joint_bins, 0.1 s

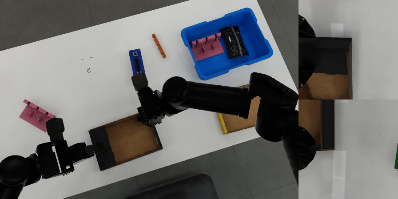R joints -54 -19 84 -76 -139 33 -73, 357 -17 37, -8 0 -100, 5 -100 0, 9. L joints -18 59 -42 -98 119 54 31, 309 202 52, 2 -47 -88, 6 -88 47, 52. Camera 209 37 1024, 23 -7 -97, -29 -96 0

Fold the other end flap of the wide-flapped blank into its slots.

128 128 128 128 128 128 128 0 124 122 123 124 134 122 156 106
